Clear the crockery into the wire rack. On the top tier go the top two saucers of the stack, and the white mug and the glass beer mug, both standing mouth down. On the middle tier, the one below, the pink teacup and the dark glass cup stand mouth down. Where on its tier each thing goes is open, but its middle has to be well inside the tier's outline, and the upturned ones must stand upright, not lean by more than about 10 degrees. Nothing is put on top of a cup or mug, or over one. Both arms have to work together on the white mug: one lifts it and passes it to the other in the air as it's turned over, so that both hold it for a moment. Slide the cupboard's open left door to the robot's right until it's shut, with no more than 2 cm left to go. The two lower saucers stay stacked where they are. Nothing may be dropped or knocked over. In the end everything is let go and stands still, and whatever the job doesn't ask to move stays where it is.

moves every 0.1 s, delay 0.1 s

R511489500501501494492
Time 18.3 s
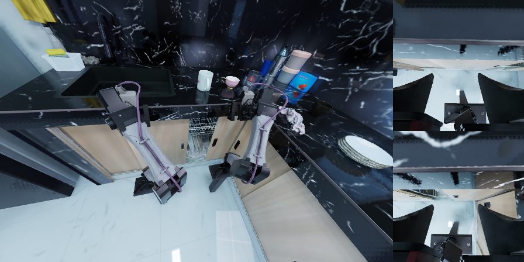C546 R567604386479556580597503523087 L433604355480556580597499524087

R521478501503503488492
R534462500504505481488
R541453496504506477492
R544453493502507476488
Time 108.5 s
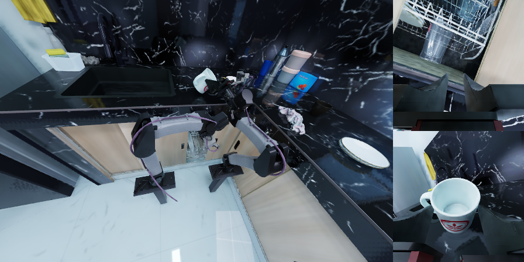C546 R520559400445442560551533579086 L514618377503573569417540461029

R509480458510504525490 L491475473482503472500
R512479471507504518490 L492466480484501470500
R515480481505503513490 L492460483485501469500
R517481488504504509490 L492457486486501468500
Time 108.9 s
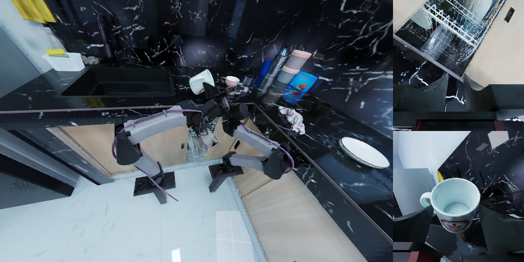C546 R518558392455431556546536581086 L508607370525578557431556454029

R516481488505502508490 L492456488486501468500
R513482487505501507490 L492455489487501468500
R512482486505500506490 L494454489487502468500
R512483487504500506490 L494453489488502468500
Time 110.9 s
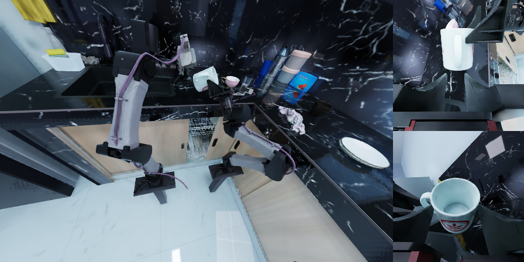C546 R522553389461426554545536582086 L496548377584518552526570433034

L502507505496500500500
L502507505497500500500
L502506505
L501504504
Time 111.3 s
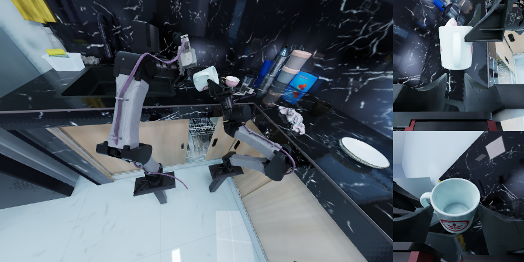C546 R522553388461425554545536582086 L497550377584520551526568431034

L501501502
hold
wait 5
L506501503500497501500
L511502506500494501500
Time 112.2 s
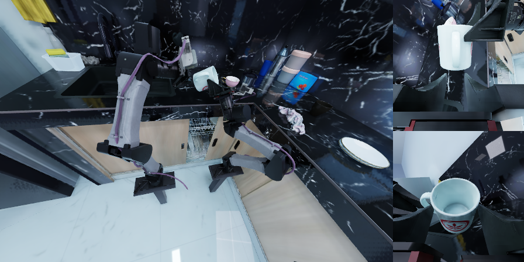C546 R522553389461426554545536582086 L498550378584520551526568431034

L517501509500494501500
L519501511501494500500
L517500512501496500500
L513504513500498500500
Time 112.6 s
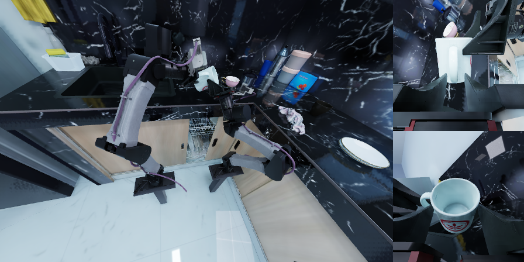C546 R522553389461426554545536582086 L505550379583519552526570433034

L506503511
L501503506
L499501502
hold
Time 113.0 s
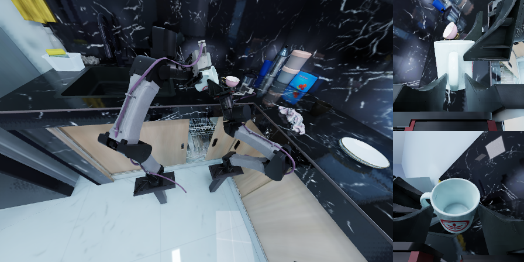C546 R522553389461426554545536582086 L508551382583519553526570433034

hold
L500500501500499500466
L500500501500499500466
L500501500499500500485
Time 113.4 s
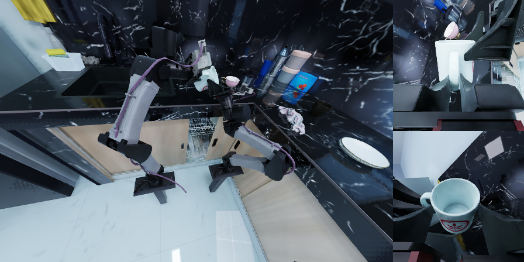C546 R522553389462426555546536581086 L508550382582518554527570434014

L500501499499500500487
L500501500500500500487
L500501500500500500487
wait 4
R500499498500499500514
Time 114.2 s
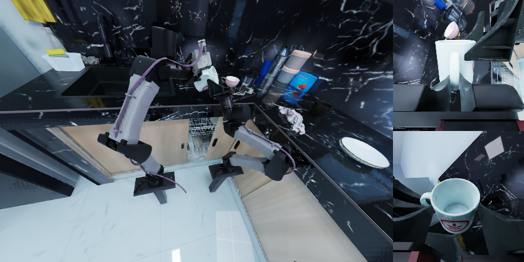C546 R522553389461426555546536581086 L508550382582518554528570434013

R500498497501498501500
R508499492
R515500487
R521510478
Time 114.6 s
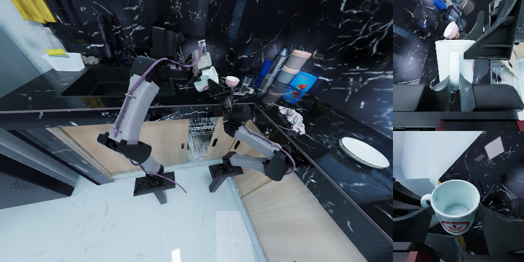C546 R524552388462425555545537581087 L508551381583518552527569433013

R524522473501499500500 L498499502
R528516478500503502500 L495499505501497501490
R528507487498507502500 L493497508502495501490
R525497514489514499500 L494494507503496500490
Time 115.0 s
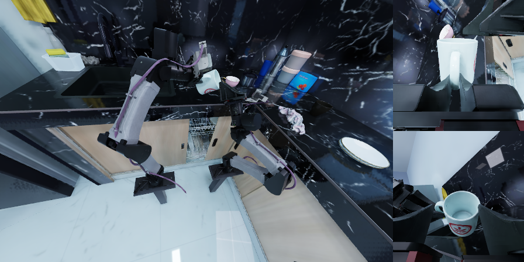C546 R538548374471417548545533583087 L509554382582522552527567431013

R521492539481520497500 L497487499505499499490
R521491548478523495493 L504487480504505499490
R519497553476524493493 L509490469502508501490
R517508557474524491487 L512498453498511504490
